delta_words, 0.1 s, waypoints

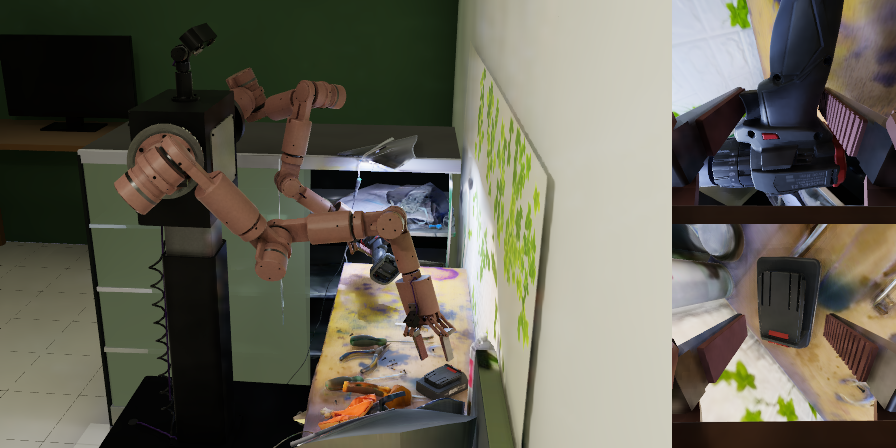R 225 855 1473, 30 93 -21, -66 36 66, 68. L 129 801 2002, 76 61 21, -65 74 18, 62. Camera 931, 0 34 94, 100 0 0

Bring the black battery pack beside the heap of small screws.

R right 1 up 1 near 3 cw 2 open 1 L left 1 tipaway 0 close 23
